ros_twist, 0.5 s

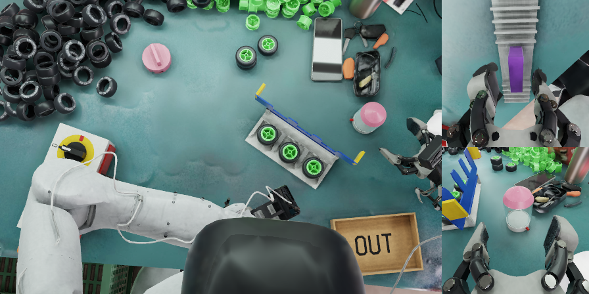R 433 -343 81, 64 75 -17, 76 -65 0, 88. L 199 -28 56, 8 -12 -99, -85 -52 0, 46. Camera 167 31 1299, 17 1 -99, 7 -100 0

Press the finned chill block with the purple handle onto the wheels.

right_twist: {linear: {x: 0.000, y: 0.000, z: 0.000}, angular: {x: 0.00, y: 0.00, z: 0.00}}
right_gripper: {position: 0.089}
left_twist: {linear: {x: 0.002, y: 0.001, z: -0.020}, angular: {x: 0.01, y: 0.00, z: 0.02}}
left_gripper: {position: 0.004}
